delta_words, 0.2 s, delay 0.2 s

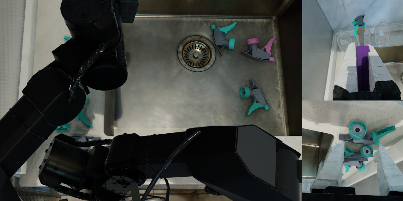R -81 788 95, -24 93 29, -92 -11 -39, 45. L -54 550 346, -10 32 94, 97 23 3, 16. Camera 1063, 5 97 25, 100 -5 0

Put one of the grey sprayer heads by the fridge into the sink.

R left 2 down 29 away 3 tipaway 0 open 1 L right 0 tipaway 0 close 16
